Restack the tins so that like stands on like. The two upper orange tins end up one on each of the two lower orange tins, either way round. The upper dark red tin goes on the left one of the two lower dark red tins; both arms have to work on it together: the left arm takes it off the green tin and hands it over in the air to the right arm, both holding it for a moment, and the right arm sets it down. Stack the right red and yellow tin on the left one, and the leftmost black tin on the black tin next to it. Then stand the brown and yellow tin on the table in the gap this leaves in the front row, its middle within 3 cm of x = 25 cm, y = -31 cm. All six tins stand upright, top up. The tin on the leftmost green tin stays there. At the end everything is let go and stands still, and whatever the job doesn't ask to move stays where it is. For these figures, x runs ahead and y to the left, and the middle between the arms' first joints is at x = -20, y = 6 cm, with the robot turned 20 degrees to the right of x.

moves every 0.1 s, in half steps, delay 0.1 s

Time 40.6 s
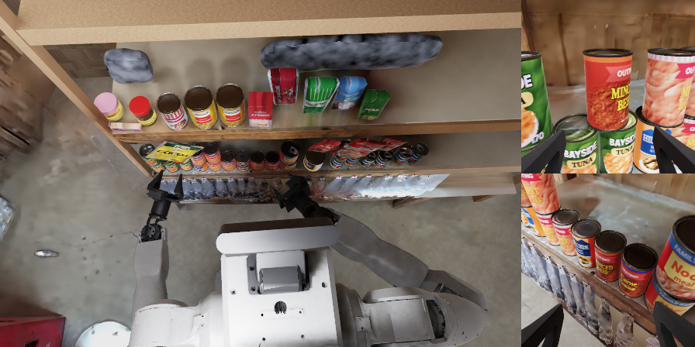C572 R511800342443540572578501562070e626763236 L419802353526493596597500474068e421778196

R429494524510484509500
R430496528508486508500
R428494536508486508500
R451496523506490506500
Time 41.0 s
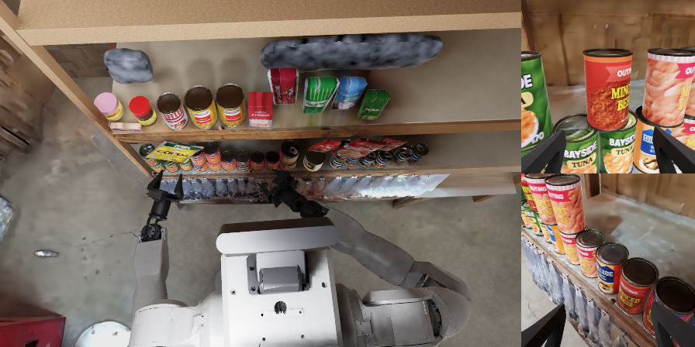C572 R498799346433532567571501570068e619768243 L419802353526493596597500474068e421778196

R453496523506492506500
R443498525506488506500
R432506530506486506500
R447498519504490504500
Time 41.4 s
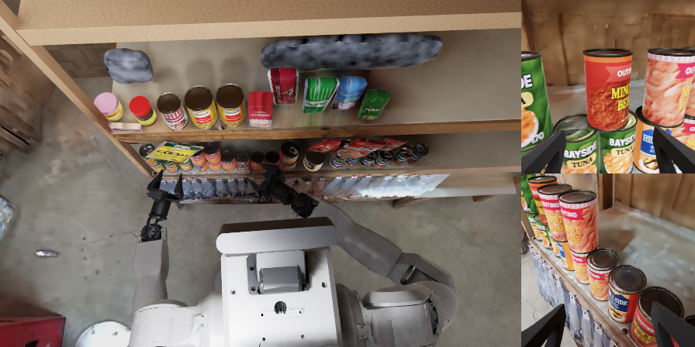C572 R488799351427527563566501576068e612772249 L419802353526493596597500474068e421778196

R457490522506492506500
R459498518504492504500
R459506522504492504500
R459502514504492504500
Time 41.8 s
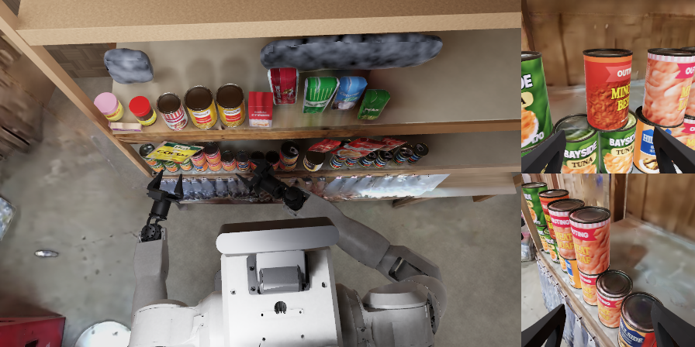C572 R479798355423522560561501579068e606775255 L419802353526493596597500474068e421778196

R465498510504494504500
R480502507
R484504505500496500500
R484504503
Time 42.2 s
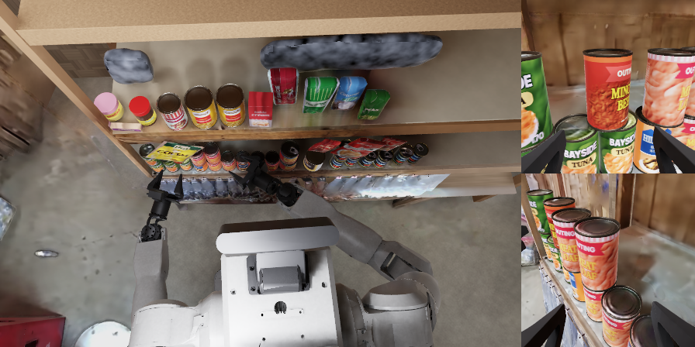C572 R474797357421519558559500581068e601776258 L419802353526493596597500474068e421778196

R484504505500496502500e482506505
R482504505502496502500
R480504503
R484504505500496500500
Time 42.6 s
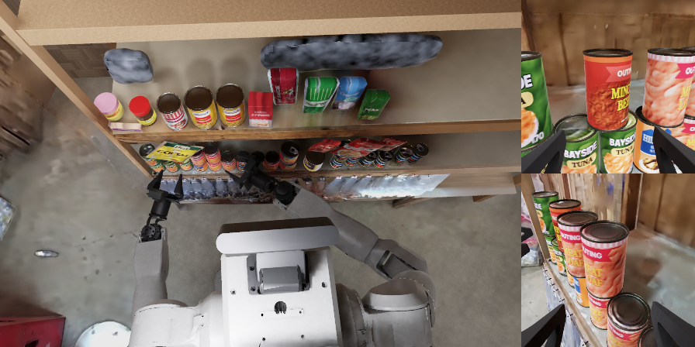C572 R471797358419518556557500582068e599777259 L419802353526493596597500474068e421778196

R492502504
R498502502
R498504498
R498506498
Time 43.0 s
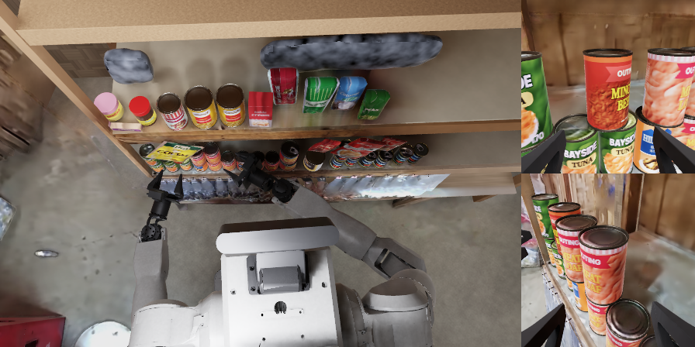C572 R470797359418517555556500583068e597777261 L419802353526493596597500474068e421778196

R500506498
R498506498
R500504498
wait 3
R486504507500498500500 L505498520500496500500
R473504517500494500500 L512496541500492500500
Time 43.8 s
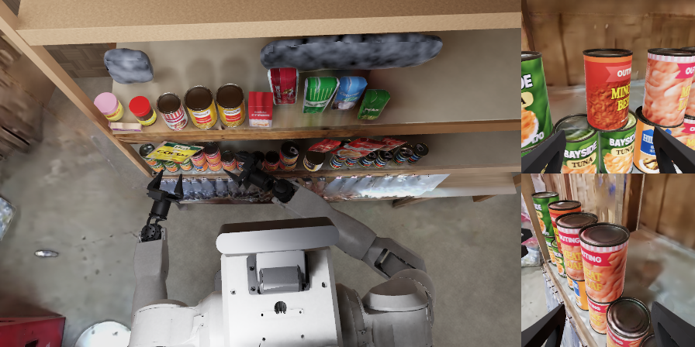C572 R469798359418518555556500583068e597777261 L418802353525493597597500475068e422778197

R454506530500492502500 L519490563502490500500
R442500539502490502500 L528488572500492500500
R442500541502492502500 L522490565
R446498535502494502500 L515490555
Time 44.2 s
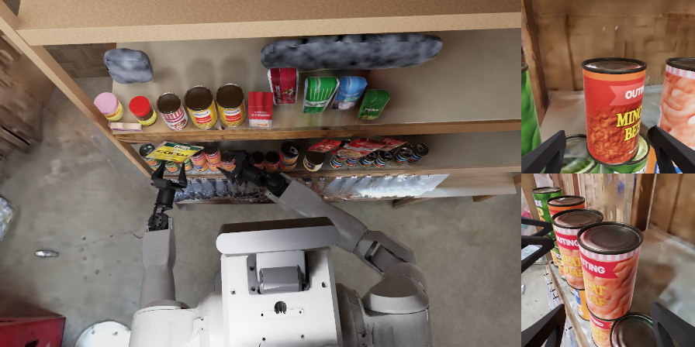C572 R461800364415518549550501586068e590778267 L421801364519492598598500481068e426782205

R458498528 L506498536
R465502520 L505502524
R475500515 L505502512500500500476
R481500509 L506504504500502500476
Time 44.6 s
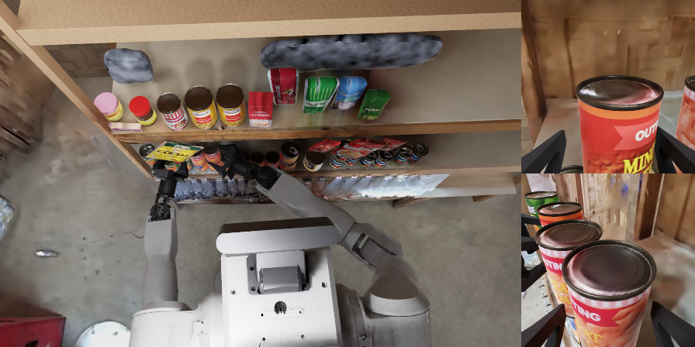C572 R454801368414517548549501587068e583779272 L422799371518491598598500482062e427783211

R492498506502498500476 L504494496498500500487
R498498504502498500476 L502482494498500500492
R504486504500500498487 L499486476498502500492
R506474502500500498492 L496488462502502500492
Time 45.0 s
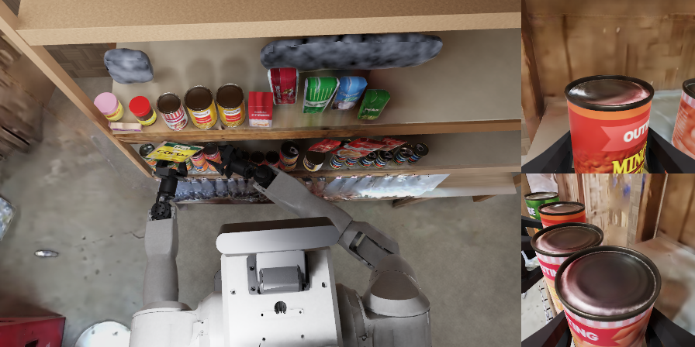C572 R452801369414517547548501588053e581779273 L423798371518493598598500482053e427783211

R516478503500500500492 L489500437
R526480501502500502492 L490504425
R526482501 L492500427
R540482504 L504502430500508502490
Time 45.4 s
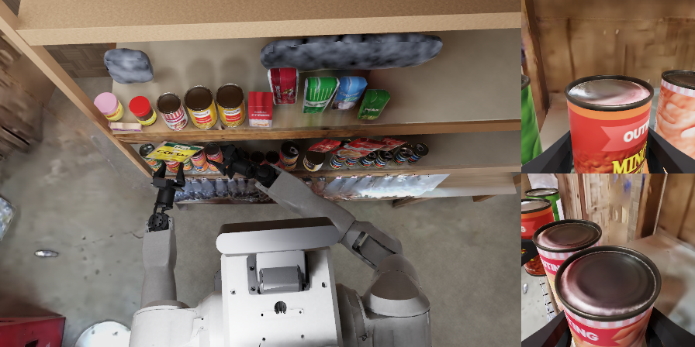C572 R455801369414520547548500588053e584778273 L421798360518493598598499482053e427781201

R550486505 L514500429502514502490
R548490505 L531494440502522502490
R542498506 L541494454502524500490
R520500503e507502486 L558494463502532500490
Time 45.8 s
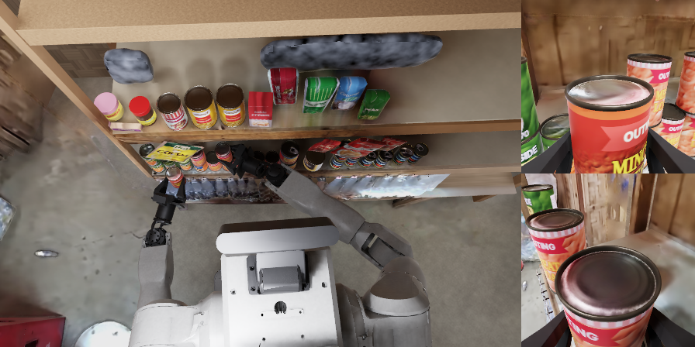C572 R463801369414520547548500588053e589777271 L424800348527494596596499472053e424777191

R506504500e497506488 L568492466504536500490
R498502500 L547494475502526502490
R494496498502500502514 L543494478502524502490
R496494500502500502514 L557492475502530500490
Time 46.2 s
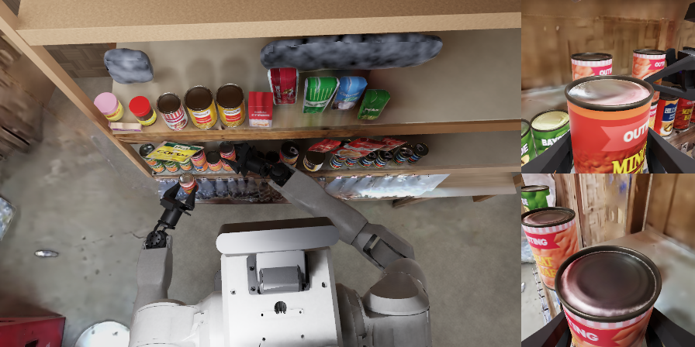C572 R465801370414518547548500588054e590777270 L435800342546493588589499454053e419774189

R498494500502500502511 L553492477502526500490
R510492495 L555494483502522500490
R523492489 L563492485502522500490
R529492482 L575490486502528500490
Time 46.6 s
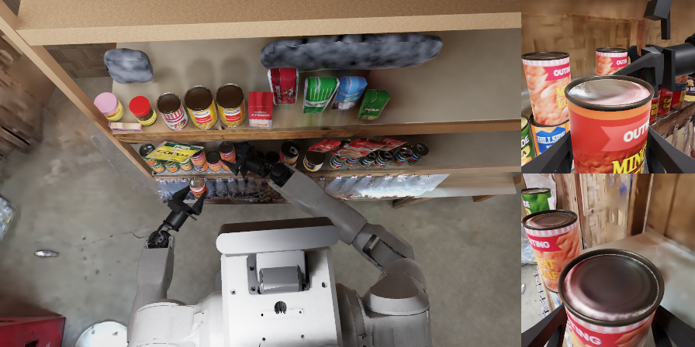C572 R465801369413517547548500588065e591777270 L446801338560494580580499440053e415773190

R541488478500502498507 L579488490502526500490e483502521
R548486473500502498507 L574488498504522500490
R550484467 L574488498504520500490
R535492478 L548490501502514500490
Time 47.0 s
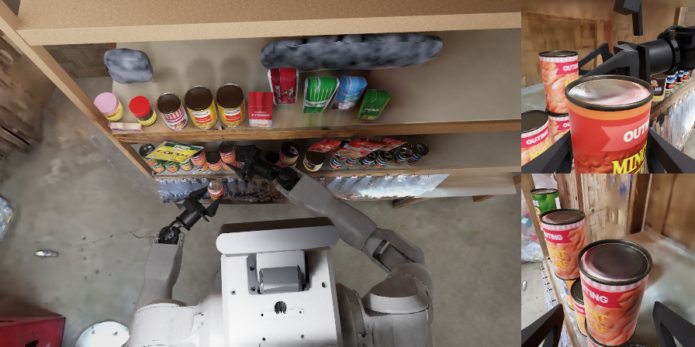C572 R472798365414518547548499588071e598776266 L461801335572493569569498428053e414774193

R540490470496502496500 L548494499502514500490
R546482460494504492500 L560494497502516500490
R547470450496504494500 L572492498502518500490
R555482449494504492500 L558492497502516500490
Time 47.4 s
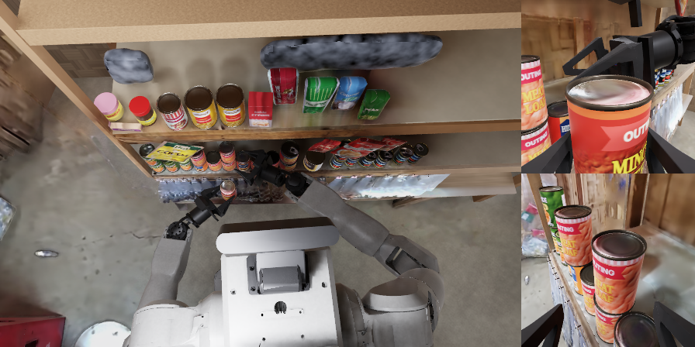C572 R480796359415521548549500587071e606773261 L472801334579493561561498421053e414776197

R557486445493504490500 L538492500502510500490
R553482445495504490500 L528494504502508500490
R549478445495504490500 L520494501
R547478440495504490500 L512494501
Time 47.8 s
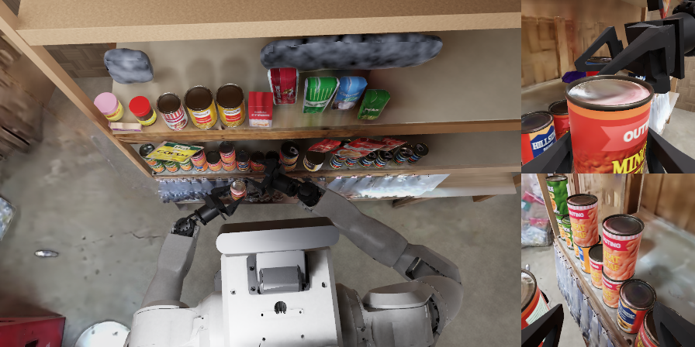C572 R491793348419531550552500585071e618767253 L480800334583493555555499417053e415777200

R530482456496502494500 L504494498
R515478453494500492500e524486471 L504496498
R505472446493500490500e517488475 L504496498
R498466458 L502496498
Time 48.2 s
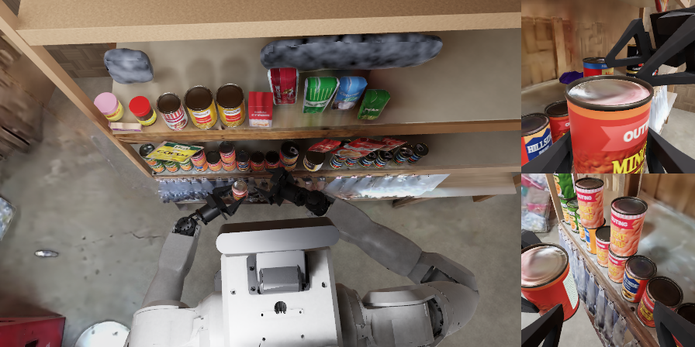C572 R496790341422537550554500584071e624763248 L480800334583493555555499417053e415777201

R494474460498496496500 L502496500
R496484464494498492500 L502496500
R492478462496498494500
R488474465498498498500
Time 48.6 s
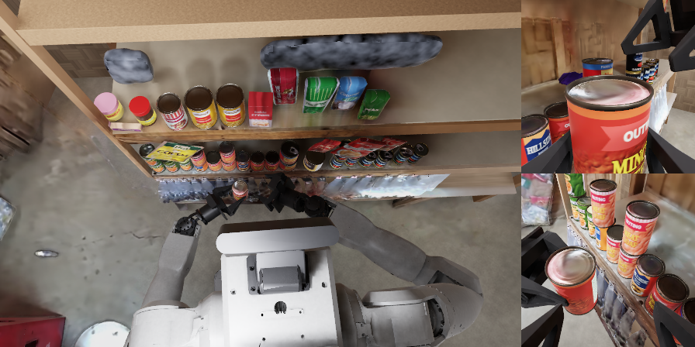C572 R494784333423542548552499585071e626762246 L480800334583493555555499416053e415777201

R491484473496498496500
R497490482
R497488486
R497488486500500498500
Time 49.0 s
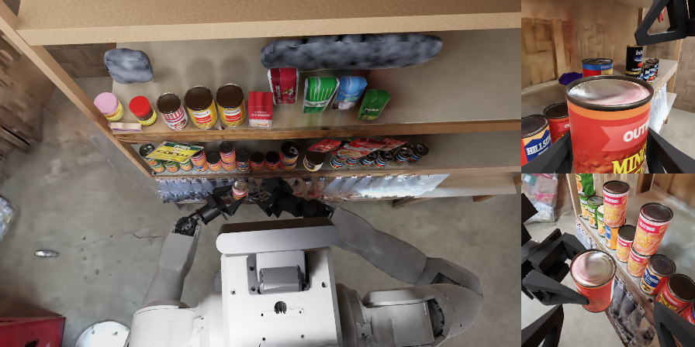C572 R493783329423544546551500586071e626762246 L480800334583493555555499416053e415777201

R497488484
R495488482498498498500
R495488484
R497490488
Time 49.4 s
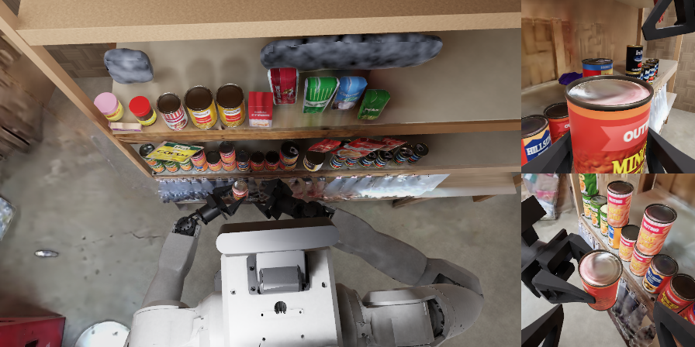C572 R493782327424546546551499586071e626762246 L480800334583493555555499416053e415777201

R498492492
R498494494
R500496496
R500496496
R500496496
R500496496
R500496498
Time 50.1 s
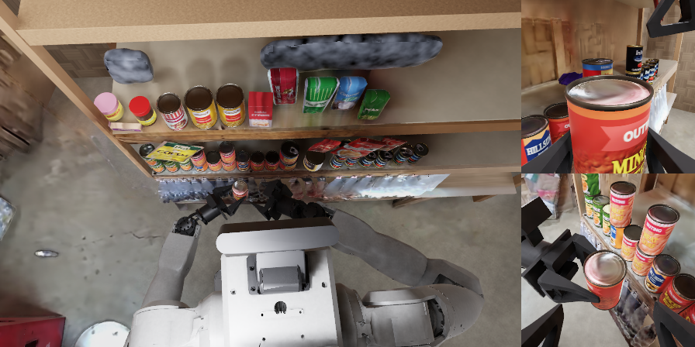C572 R493781326424546545551500586071e626762245 L480800334583493555555499416053e415777201

hold
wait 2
R488508505
R475516513
R457528522
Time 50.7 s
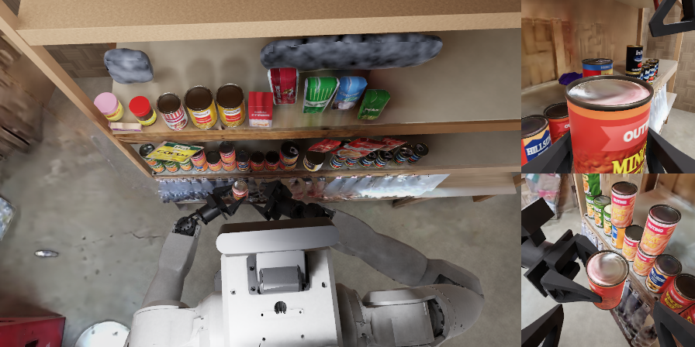C572 R491781325423546545551500586071e625763246 L480800334583493555555499416053e415777201

R452534533
R464524530
R471520524
R473520519
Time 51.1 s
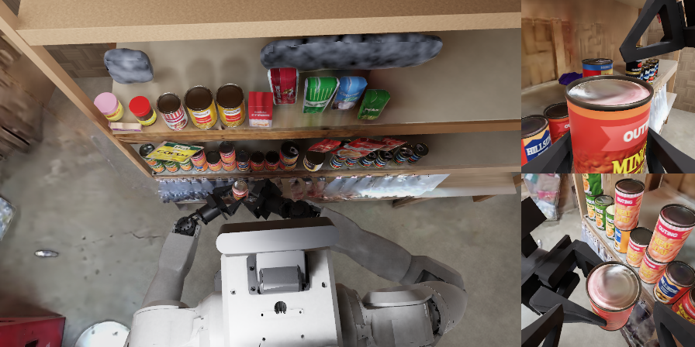C572 R484786329423546545551501586071e618768248 L480800334583493555555499416053e415777201

R477522521
R481512515
R483510513
R487512513
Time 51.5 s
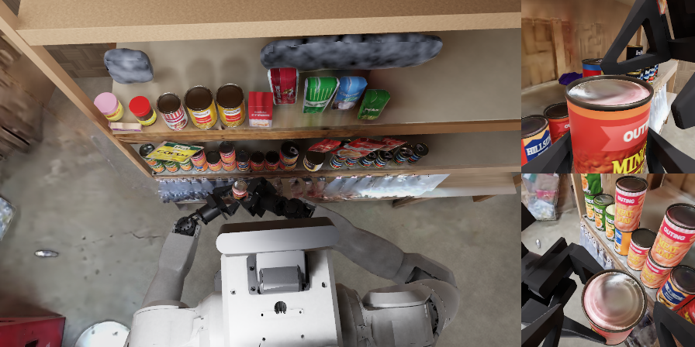C572 R480789331424546545551501586071e614771250 L480800334583493555555499416053e415777201

R487514511
R487510511
R489508509
R489508509
